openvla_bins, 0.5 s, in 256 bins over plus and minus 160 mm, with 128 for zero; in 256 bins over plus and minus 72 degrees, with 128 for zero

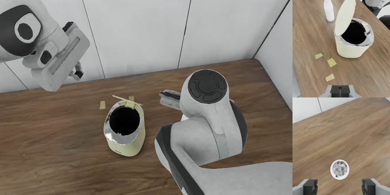R 147 41 640, 13 22 97, 94 29 -19, 55. L -210 -70 623, 32 60 73, -34 79 -50, 0. Camera 752, 0 -54 -84

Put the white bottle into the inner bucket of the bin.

130 131 146 128 128 128 183 127 128 128 128 128 128 0
